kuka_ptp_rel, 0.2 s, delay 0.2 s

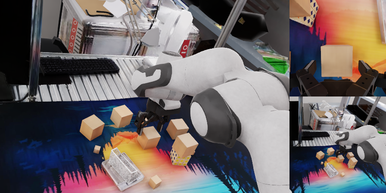R joints 14 48 -24 -89 21 125 111, 661 -75 62, -14 -1 -99, -11 99 0, 85. Camera -23 490 822, 67 -48 -57, -38 -88 29

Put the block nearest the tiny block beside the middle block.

PTP_REL {A1 1.35, A2 0.06, A3 0.71, A4 1.19, A5 -0.20, A6 0.05, A7 -0.11}
GRIP(84.5)
